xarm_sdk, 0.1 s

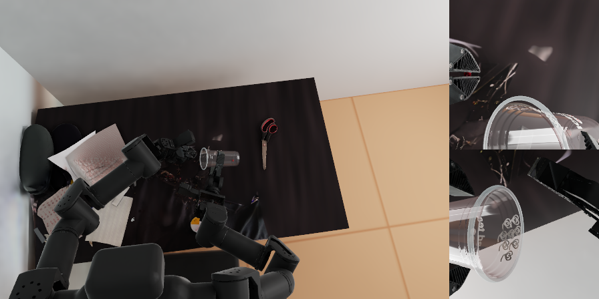R 491 -198 96, 93 -15 -35, 28 -34 90, 76. L 522 -90 36, 16 -48 -86, -95 -32 0, 7. Camera 117 -212 1386, 30 -1 -95, -3 -100 0
right.set_servo_cartesian([490.6, -197.9, 96.1, 111.2, -15.6, 75.1])
right.set_gripper_position(595)
left.set_servo_cartesian([522.4, -89.7, 36.3, 179.8, -30.3, -71.4])
left.set_gripper_position(58)

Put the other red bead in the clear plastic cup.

right.set_servo_cartesian([490.5, -197.7, 96.2, 111.2, -15.6, 75.1])
right.set_gripper_position(573)
left.set_servo_cartesian([511.6, -87.0, 84.4, 180.0, -34.5, -75.0])
left.set_gripper_position(0)
